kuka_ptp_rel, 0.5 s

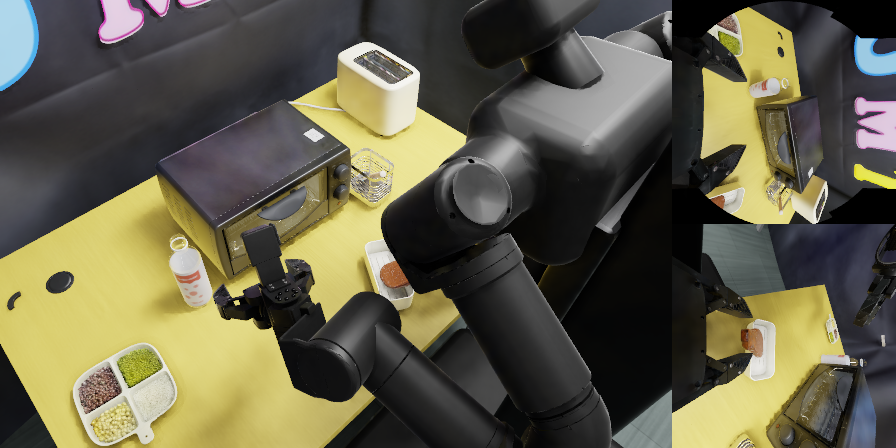R joints 45 -28 28 -155 25 48 41, 147 8 97, 22 71 -67, 91 -40 -11, 68. L joints 54 7 46 -161 22 48 -36, 271 326 206, 79 -23 -57, -28 -96 0, 108. Camera -193 561 927, 48 -44 -76, -68 -74 0

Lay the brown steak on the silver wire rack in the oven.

R: PTP_REL {A1 -0.49, A2 1.49, A3 0.66, A4 1.27, A5 1.57, A6 -0.48, A7 0.94}
R: GRIP(67.8)
